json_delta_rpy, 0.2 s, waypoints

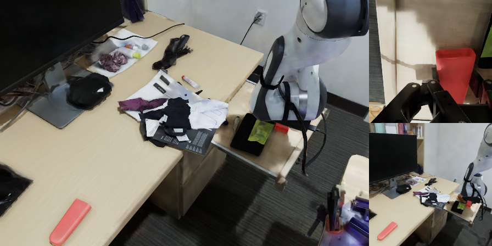R 337 -466 -61, 1 -25 -97, 100 6 0, 43. Camera 238 341 763, 35 -57 -75, -85 -52 0

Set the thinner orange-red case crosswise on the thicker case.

{"arm": {"position": {"x": 0.0, "y": -0.2, "z": -0.1}, "rotation": {"roll": 0.0, "pitch": 0.1, "yaw": 0.1}, "grip": 0.04}}
